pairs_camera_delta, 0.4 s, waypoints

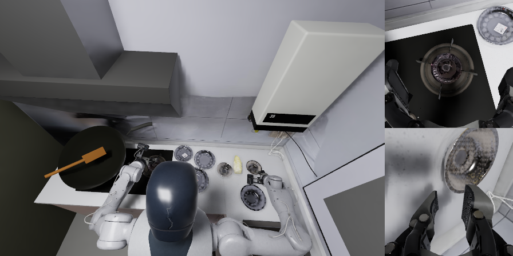R 522 371 1166, 1 7 100, 5 -100 7, 33. L -301 198 1053, 15 -22 96, 98 20 -10, 121. Camera 1205, 2 -64 -77

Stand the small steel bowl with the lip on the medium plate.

R: position x=-5 y=+4 z=+35 rotation rx=-0.1 ry=+0.1 rz=-0.3 grip=-1
